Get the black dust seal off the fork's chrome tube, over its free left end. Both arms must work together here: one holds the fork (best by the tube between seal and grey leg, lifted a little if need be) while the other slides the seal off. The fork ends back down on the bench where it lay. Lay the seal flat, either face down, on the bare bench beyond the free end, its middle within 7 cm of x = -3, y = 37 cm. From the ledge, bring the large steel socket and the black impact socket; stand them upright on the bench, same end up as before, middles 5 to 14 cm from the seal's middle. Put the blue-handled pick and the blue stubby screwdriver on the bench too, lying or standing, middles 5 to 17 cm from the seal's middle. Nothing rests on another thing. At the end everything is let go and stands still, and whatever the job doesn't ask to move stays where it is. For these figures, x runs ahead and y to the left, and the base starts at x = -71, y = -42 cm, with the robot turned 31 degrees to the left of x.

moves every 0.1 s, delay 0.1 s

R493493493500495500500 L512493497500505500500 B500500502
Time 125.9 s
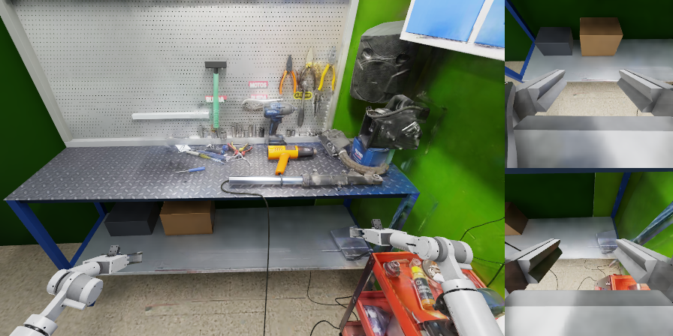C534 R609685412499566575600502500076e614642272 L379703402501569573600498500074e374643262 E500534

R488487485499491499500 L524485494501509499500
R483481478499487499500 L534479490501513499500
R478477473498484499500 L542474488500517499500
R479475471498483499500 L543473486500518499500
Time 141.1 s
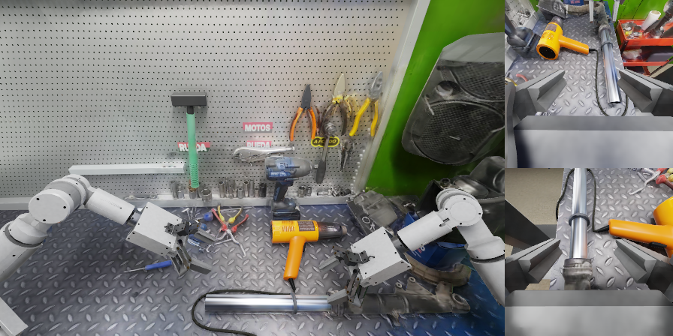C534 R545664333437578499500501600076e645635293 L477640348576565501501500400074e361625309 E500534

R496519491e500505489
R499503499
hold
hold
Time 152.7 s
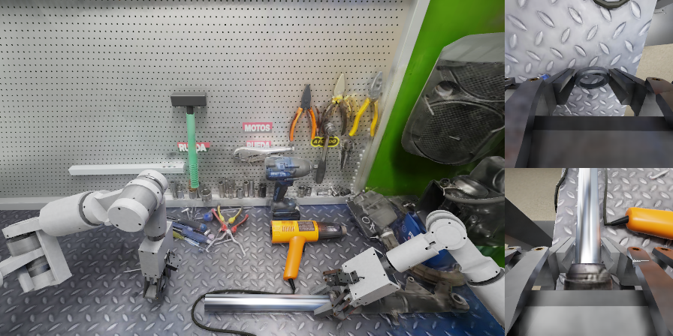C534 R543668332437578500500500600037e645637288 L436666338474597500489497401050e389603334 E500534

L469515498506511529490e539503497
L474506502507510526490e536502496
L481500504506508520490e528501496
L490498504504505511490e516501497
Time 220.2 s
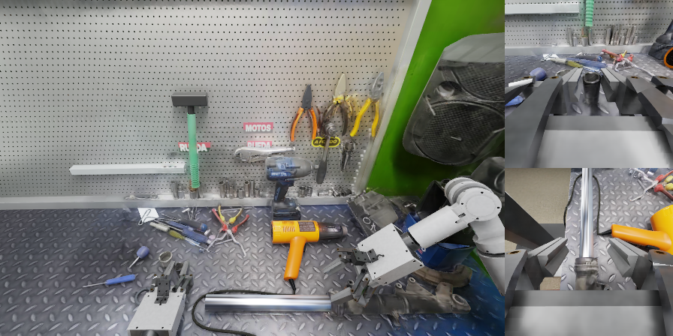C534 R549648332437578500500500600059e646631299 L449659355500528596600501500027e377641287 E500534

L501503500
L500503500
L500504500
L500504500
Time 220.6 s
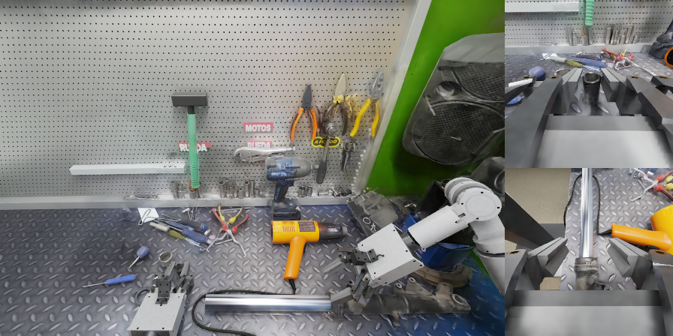C534 R549648332437578500500500600059e646631299 L449660355500528596600501500027e377641287 E500534

L500503500
L500503500
L500504500e499502494
L500504500e499502493
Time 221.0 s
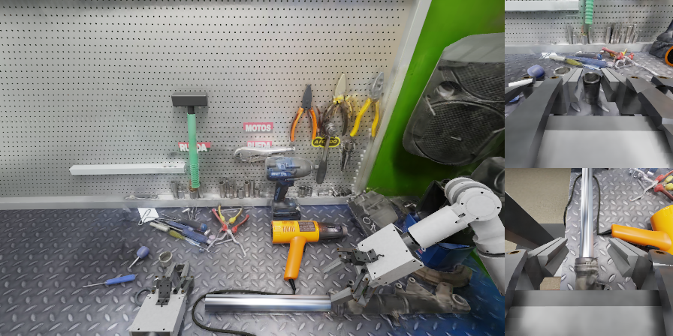C534 R549648332437578500500500600059e646631299 L449661355500527596600500500027e377641286 E500534

L500500500
L500500500
hold
hold
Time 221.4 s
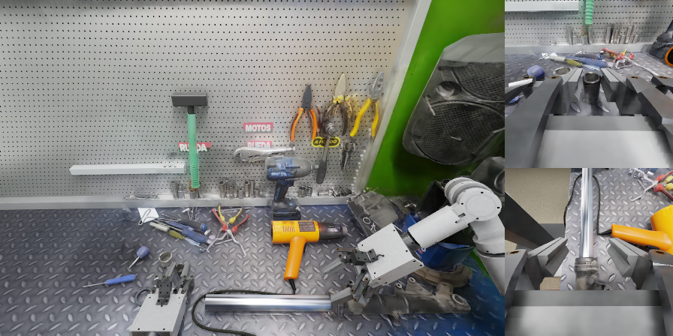C534 R549648332437578500500500600059e646631299 L449661355500527596600500500027e377642285 E500534

hold
L500501500500500500520
L500500500500500500520
L500500500500500500517
L500499500500500500505
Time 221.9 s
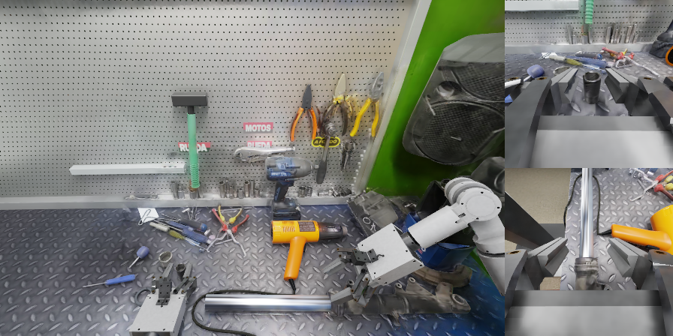C534 R549648332437578500500500600059e646631299 L449661355500528596600501500045e377642285 E500534

L500493495
L500487491
L503480492502500500500
L506474494503500500500
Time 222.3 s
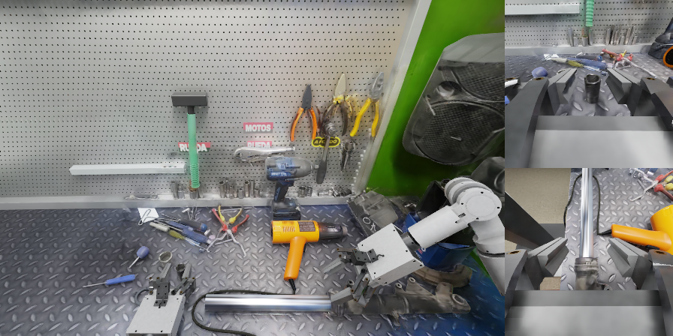C534 R549648332437578500500500600059e646631299 L449656352499527596600502500045e379642285 E500534

L514468505508500499500
L521464516513500499500e521499510
L523463519515500500500e522497513
L524463519515500500500
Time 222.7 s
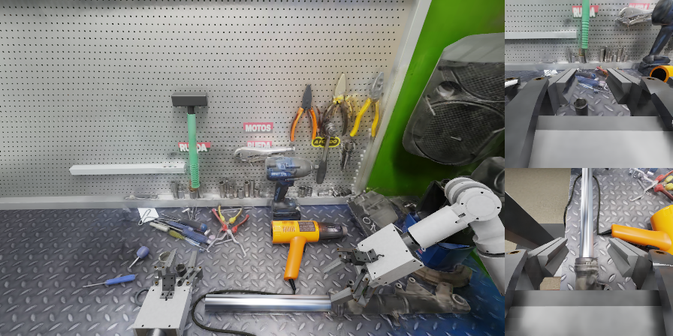C534 R549648332437578500500500600059e646631299 L457642357499511599600501500045e385642288 E500534

L514478512508500500500
L504493503
hold
hold
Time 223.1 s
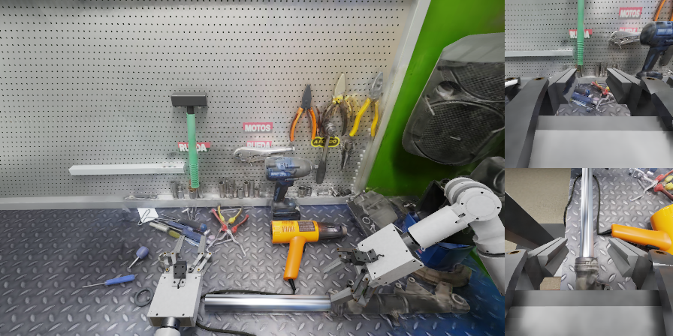C534 R549648332437578500500500600059e646631299 L461636360499504600600501500045e390641291 E500534

hold
hold
hold
hold
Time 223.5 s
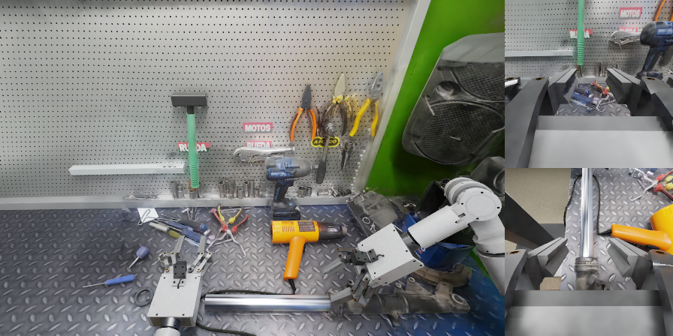C534 R549648332437578500500500600059e646631299 L461636360499504600600501501045e390641291 E500534

hold
hold
hold
hold
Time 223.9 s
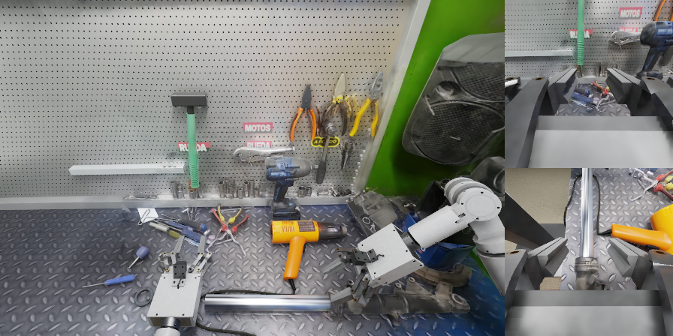C534 R549648332437578500500500600059e646631299 L461636360499504600600501501045e390641291 E500534

hold
hold
hold
hold
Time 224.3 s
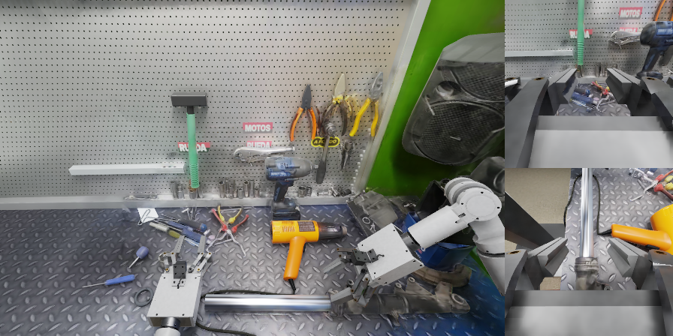C534 R549648332437578500500500600059e646631299 L461636360499504600600501501045e390641291 E500534

done
